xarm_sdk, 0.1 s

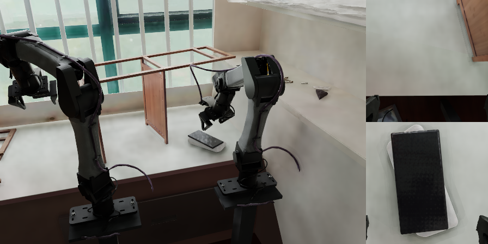R 304 -223 114, 37 14 -92, 37 -93 1, 90. L 271 405 303, 44 -5 -90, 2 -100 6, 90. Camera -728 187 728, 85 -23 -48, -26 -96 0
right.set_servo_cartesian([303.8, -222.9, 113.8, 179.2, -23.4, 22.3])
right.set_gripper_position(850)
left.set_servo_cartesian([270.9, 405.0, 303.2, 176.1, -26.0, 2.8])
left.set_gripper_position(850)

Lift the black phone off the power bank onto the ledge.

right.set_servo_cartesian([313.2, -209.9, 96.6, 180.0, -24.0, 25.6])
